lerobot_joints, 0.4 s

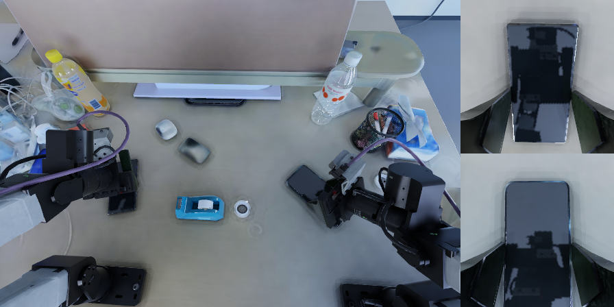R joints 12 64 9 14 -28 -22, 229 -194 19, 56 59 -58, 72 -69 0, 77. L joints 1 66 24 -18 -6 -11, 228 327 18, 50 12 -86, 23 -97 0, 71. Camera 55 5 554, 46 6 -89, 6 -100 -3
{"right_j1.pos": 11.6, "right_j2.pos": 64.4, "right_j3.pos": 9.2, "right_j4.pos": 14.3, "right_j5.pos": -27.6, "right_j6.pos": -21.9, "right_grip.pos": 89, "left_j1.pos": 1.2, "left_j2.pos": 65.8, "left_j3.pos": 24.0, "left_j4.pos": -17.6, "left_j5.pos": -6.2, "left_j6.pos": -10.5, "left_grip.pos": 82}

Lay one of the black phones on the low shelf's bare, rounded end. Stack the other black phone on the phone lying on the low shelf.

{"right_j1.pos": 11.6, "right_j2.pos": 59.8, "right_j3.pos": 11.8, "right_j4.pos": 6.8, "right_j5.pos": -27.7, "right_j6.pos": -21.8, "right_grip.pos": 75, "left_j1.pos": 1.2, "left_j2.pos": 63.9, "left_j3.pos": 27.1, "left_j4.pos": -22.9, "left_j5.pos": -6.2, "left_j6.pos": -10.6, "left_grip.pos": 69}
